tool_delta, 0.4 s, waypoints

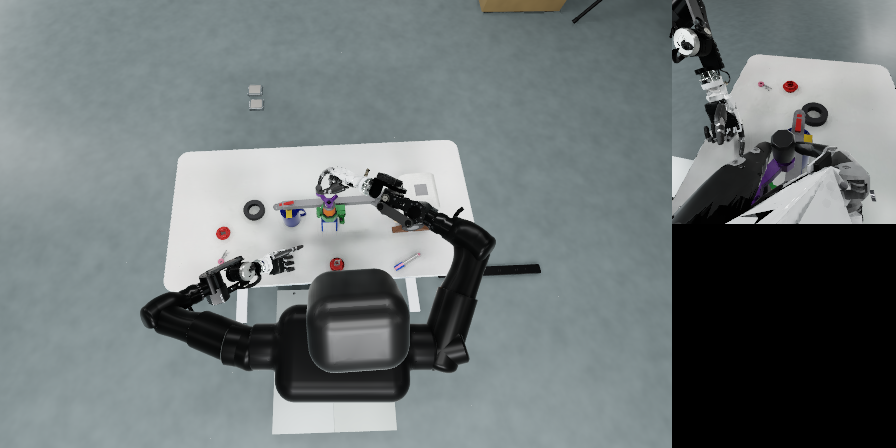R -40 933 467, -85 50 -19, -22 0 98, 20, tips -17 121 198, -18 161 214, -29 117 165, -49 121 160, -70 124 156. L -115 1137 327, 85 8 52, -22 95 20, 81, tips 15 81 204, 17 189 204, 30 114 158, 51 119 153, 72 125 149. Camera 1207, 1 94 35, 100 -1 0

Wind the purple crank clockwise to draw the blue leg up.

R478506464499500500480t500500500i500500500 L465518489490519527513t500497499i499503498m500500500
